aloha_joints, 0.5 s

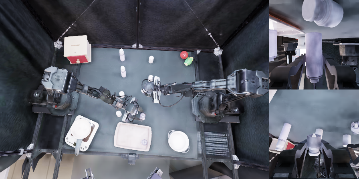R joints -9 -4 46 -35 1 22, 64 -56 105, 13 70 -70, -98 -1 -19, 23. L joints -2 22 33 33 -36 -19, -90 -55 76, -36 -85 -38, 92 -39 1, 31. Camera -235 -12 1015, 32 1 -95, 5 -100 0
[-0.027, 0.384, 0.569, 0.572, -0.634, -0.338, 0.60, -0.165, -0.061, 0.799, -0.614, 0.022, 0.383, 0.44]

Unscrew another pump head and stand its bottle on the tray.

[-0.237, 0.348, 0.603, 0.214, -0.588, -0.119, 0.00, -0.138, 0.214, 0.389, -0.102, 0.558, -0.045, 0.00]
